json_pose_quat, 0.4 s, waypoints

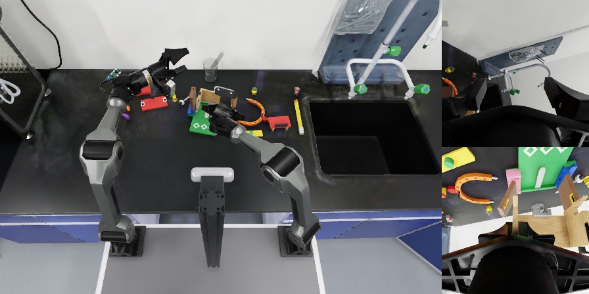R 467 -47 187, 76 -10 -64, 23 97 12, 8. L 532 96 370, 56 -83 -2, -22 -18 96, 86. Camera -199 -12 1038, 50 -2 -87, -1 -100 2
{"right": {"position": [0.467, -0.047, 0.187], "rotation": [0.424, 0.130, 0.896, 0.006], "gripper": 0.008}, "left": {"position": [0.532, 0.096, 0.370], "rotation": [0.633, 0.705, 0.110, 0.300], "gripper": 0.086}}

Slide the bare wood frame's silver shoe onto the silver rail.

{"right": {"position": [0.465, -0.012, 0.117], "rotation": [0.424, 0.086, 0.901, -0.038], "gripper": 0.000}, "left": {"rotation": [0.632, 0.706, 0.111, 0.301]}}
